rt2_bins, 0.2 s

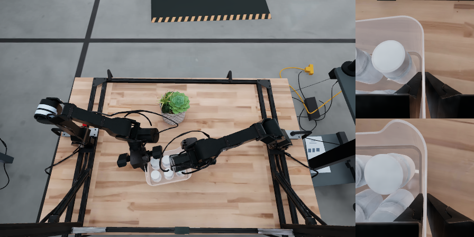R -112 -29 113, 14 17 -98, 19 -97 -14, 2. L -146 155 111, -61 -23 -76, -19 97 -14, 2. Camera -339 25 1046, 42 -1 -91, 1 -100 1

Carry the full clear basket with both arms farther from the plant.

0 120 125 126 128 128 122 255 125 126 126 129 128 121 255
